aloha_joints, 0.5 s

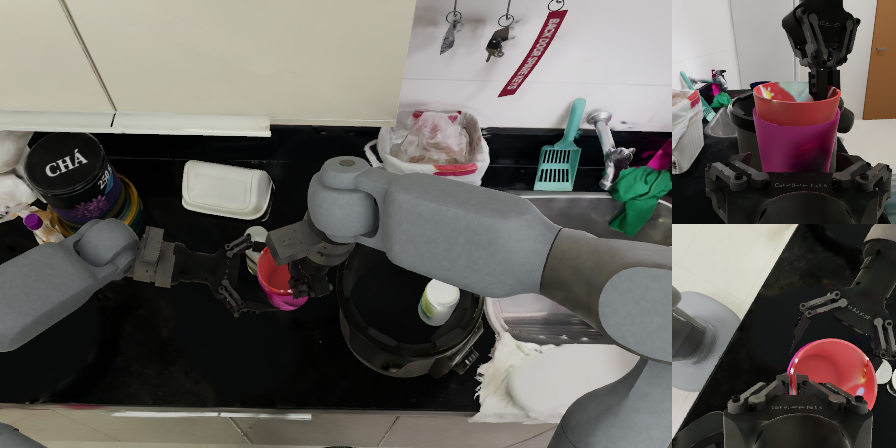R joints -107 -79 87 98 73 -22 -55, 370 85 457, -4 27 -96, 86 49 11, 8. L joints 119 26 -54 -100 -84 -25 56, 411 110 416, 1 -96 -28, -100 0 -4, 101. Camera 29 10 1308, 49 1 -87, 5 -100 2
[2.084, 0.453, -0.942, -1.738, -1.470, -0.435, 0.979, 0.99, -1.872, -1.383, 1.518, 1.708, 1.278, -0.385, -0.966, 0.08]

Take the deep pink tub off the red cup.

[2.111, 0.459, -0.965, -1.757, -1.458, -0.431, 0.943, 0.64, -1.872, -1.383, 1.518, 1.708, 1.278, -0.385, -0.966, 0.00]
